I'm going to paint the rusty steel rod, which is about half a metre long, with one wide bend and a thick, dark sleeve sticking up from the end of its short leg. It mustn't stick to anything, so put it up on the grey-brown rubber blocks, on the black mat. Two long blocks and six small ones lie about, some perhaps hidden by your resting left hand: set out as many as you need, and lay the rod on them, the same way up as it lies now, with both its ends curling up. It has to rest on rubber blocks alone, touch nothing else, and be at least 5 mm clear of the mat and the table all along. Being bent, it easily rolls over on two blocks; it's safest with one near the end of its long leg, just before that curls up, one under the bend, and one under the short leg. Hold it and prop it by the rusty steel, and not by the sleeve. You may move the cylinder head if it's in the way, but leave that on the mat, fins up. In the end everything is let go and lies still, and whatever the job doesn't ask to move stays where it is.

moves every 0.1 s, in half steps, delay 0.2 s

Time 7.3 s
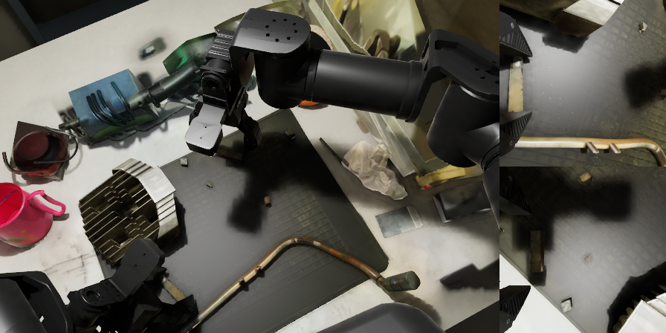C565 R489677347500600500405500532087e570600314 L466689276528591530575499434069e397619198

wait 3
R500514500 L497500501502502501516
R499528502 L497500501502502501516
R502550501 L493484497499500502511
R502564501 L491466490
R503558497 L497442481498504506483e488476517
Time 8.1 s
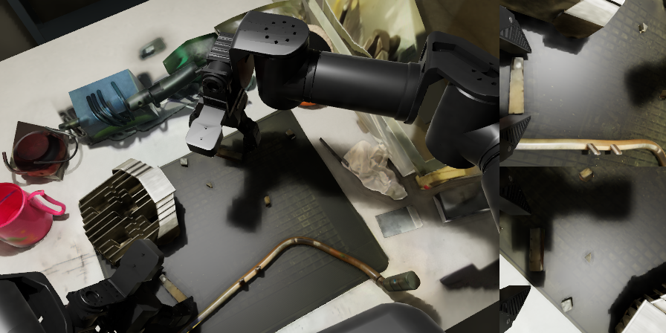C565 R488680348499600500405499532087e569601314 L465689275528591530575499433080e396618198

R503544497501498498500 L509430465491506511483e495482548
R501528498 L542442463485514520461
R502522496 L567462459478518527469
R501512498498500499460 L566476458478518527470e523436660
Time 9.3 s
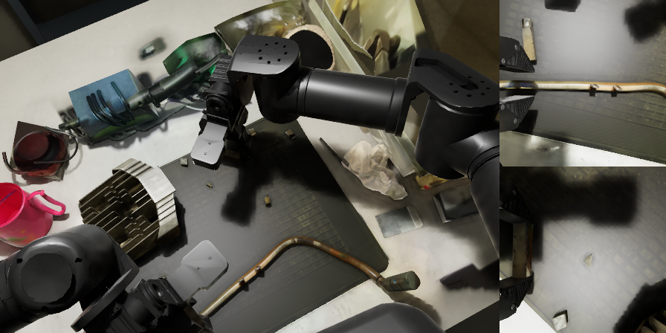C565 R489691348500600500405500531066e567605313 L478675262511599509566500425030e400606230

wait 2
R501484498
R501468498
R519450491502486501490
R536440481502472501490
R571462461500448500490
R593482446500432500490
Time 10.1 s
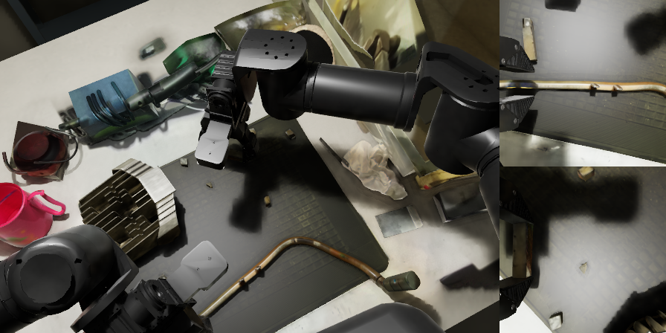C565 R493684345501600500402501521066e574602313 L478675262511599509566500425030e400606230

R615498440501426498490
R614498436500422500490
R615498434500420500490
R615498434501420498490
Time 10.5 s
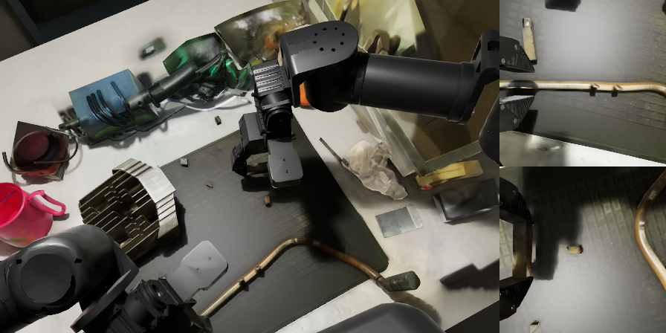C565 R510682333500600500404500473066e588598313 L478675262511599509566500425030e400606230

R610498436501424498490e563502475
R603498437500428500490e559508473
R573518451499448502490
R550534469500466500490
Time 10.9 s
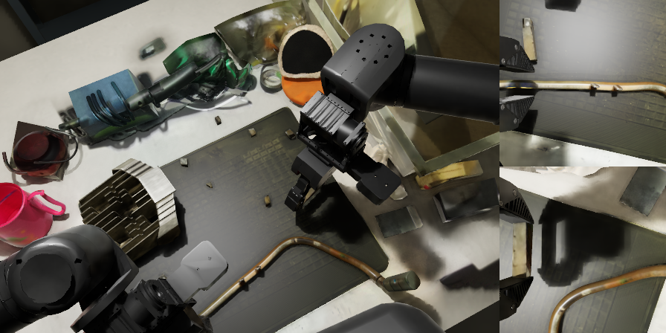C565 R533682319501600500435501424066e601597309 L478675262511599509566500425030e400606230

R526538480500482500490
R510534491500494500490
R503526497
R501518498
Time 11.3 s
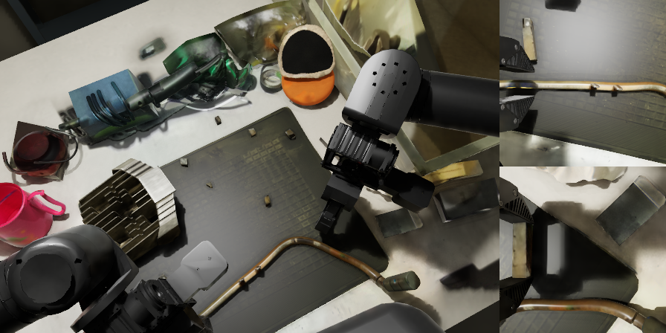C565 R542688314500600501454501411066e606600306 L478675262511599509566500425030e400606230

R499508502e498490504
Re500486504
R499500502502500501516
R499500502502500501516
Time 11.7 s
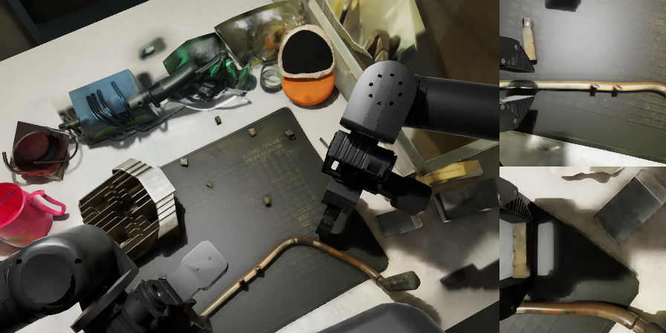C565 R543692313500600500454500411066e606601306 L478675262511599509566500425030e400606230

R499500502500500500514
R499498502500500500506
hold
hold
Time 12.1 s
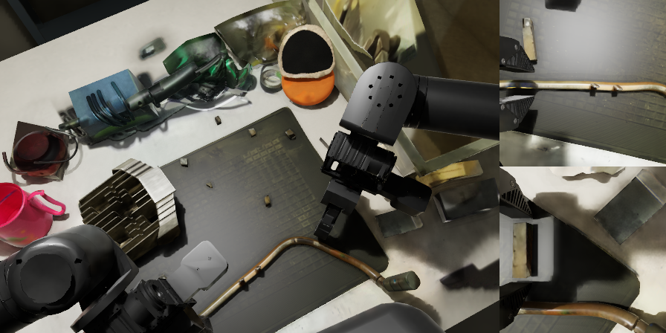C565 R543692313500600500454500411081e606600306 L478675262511599509566500425030e400606230

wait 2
R500482500
R500464500
R501442487500500500480
R500426470500500500480
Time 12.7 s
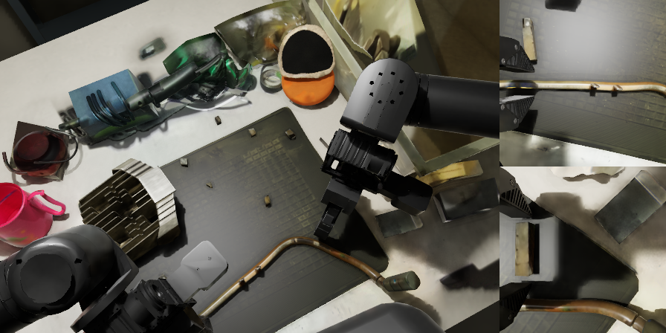C565 R542688313500600500454500411081e607598306 L478675262511599509566500425030e400606230

R500446435502498501461
R499472406502498501471
R502490414498498499473
R503494442498498499485
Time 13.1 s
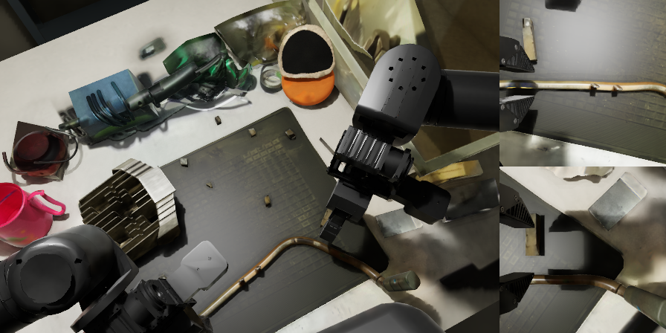C565 R542678304500600501454501411051e610593305 L478675262511599509566500425030e400606230

R503498473500498500492
R502500490
hold
hold
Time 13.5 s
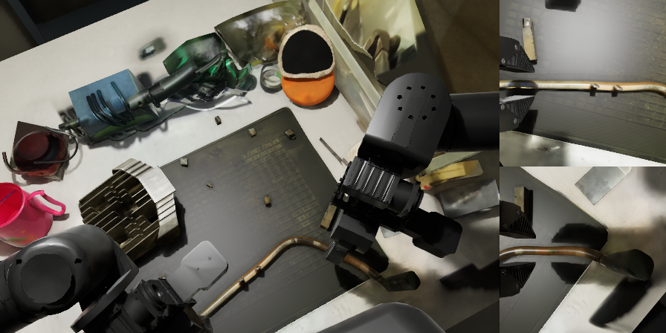C565 R542676293500600501455500411031e613593304 L478675262511599509566500425030e400606230

hold
R500514500 L502514501
R500528500 L504528502
R501544498 L509546499
R500552500 L510556502
R499544497 L509548499e506518501
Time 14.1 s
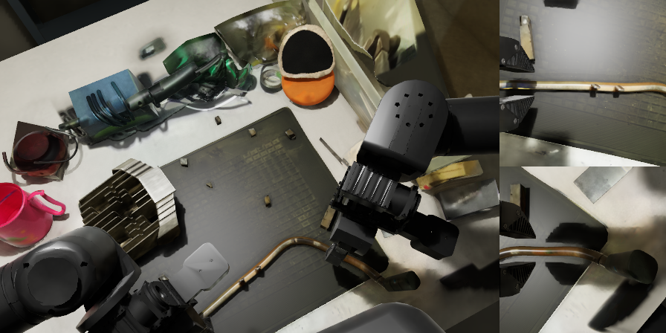C565 R542680294500600501455501411030e612595303 L478679262510599510566501425030e400608230

R499534497 L506536501e503504503
R498524499 L502524501
R498516499 L503518499
R498508499500502500487 L503510499498500499488
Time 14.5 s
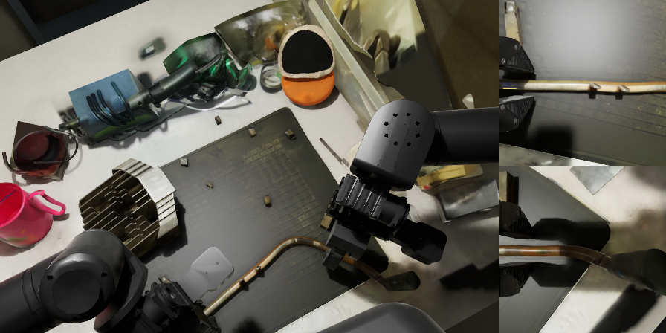C565 R542689293500600501455501411030e612598303 L479688263511599510566500425030e402612230

R498504499500502500487 L503504499498500499488e497484507
R499502502500500500472 L502502501500500500473e497484507
R499502502500500500479 L497500501502502501478
R500500500500500500488 L498500499500500500487
